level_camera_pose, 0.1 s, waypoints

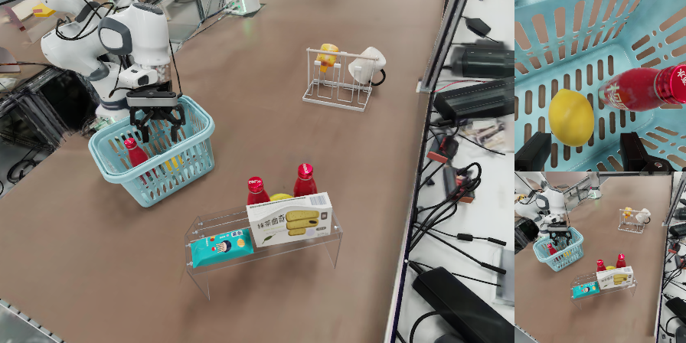R -362 608 679, -18 94 -28, -96 -23 -16, 64. Camera 727, -8 75 65, 99 11 0
R409652420482594472404477484064

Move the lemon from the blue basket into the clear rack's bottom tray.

R412656419480594473404476484064
